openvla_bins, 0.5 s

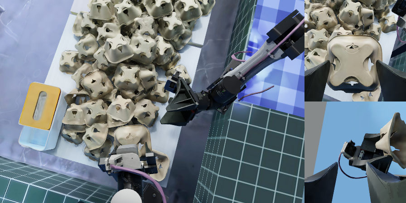R 38 32 601, -91 5 -41, -27 69 68, 47. L -57 123 604, -8 -81 58, 99 -11 -2, 76. Camera 919, 0 -17 -99

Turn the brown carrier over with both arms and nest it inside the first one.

123 131 124 123 128 129 140 129 123 110 148 127 156 106
